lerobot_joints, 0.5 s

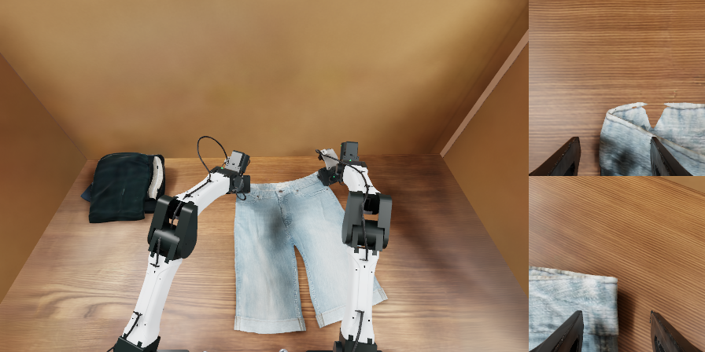R joints -9 148 122 -29 -21 -28, 624 -280 38, 58 28 -77, 44 -90 0, 41. L joints -22 147 121 -33 -12 -19, 580 59 26, 53 0 -85, 1 -100 0, 43. Camera -41 -67 838, 64 2 -77, 1 -100 -3
{"right_j1.pos": -8.7, "right_j2.pos": 148.5, "right_j3.pos": 122.3, "right_j4.pos": -29.1, "right_j5.pos": -21.5, "right_j6.pos": -28.0, "right_grip.pos": 44, "left_j1.pos": -21.5, "left_j2.pos": 147.4, "left_j3.pos": 120.7, "left_j4.pos": -33.1, "left_j5.pos": -11.6, "left_j6.pos": -18.7, "left_grip.pos": 46}

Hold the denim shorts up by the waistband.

{"right_j1.pos": -8.6, "right_j2.pos": 148.8, "right_j3.pos": 121.5, "right_j4.pos": -29.5, "right_j5.pos": -21.5, "right_j6.pos": -28.4, "right_grip.pos": 45, "left_j1.pos": -21.4, "left_j2.pos": 147.5, "left_j3.pos": 119.0, "left_j4.pos": -32.4, "left_j5.pos": -12.0, "left_j6.pos": -18.3, "left_grip.pos": 45}
